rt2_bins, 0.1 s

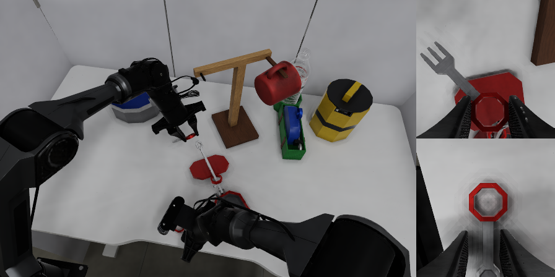R 168 25 13, 8 32 -94, 97 -24 0, 25. L 404 74 105, -3 -36 -93, 48 -83 30, 31. Camera 20 -46 716, 52 9 -85, 17 -98 0

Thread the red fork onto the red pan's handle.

0 128 128 128 128 128 128 188 128 128 128 128 128 128 193
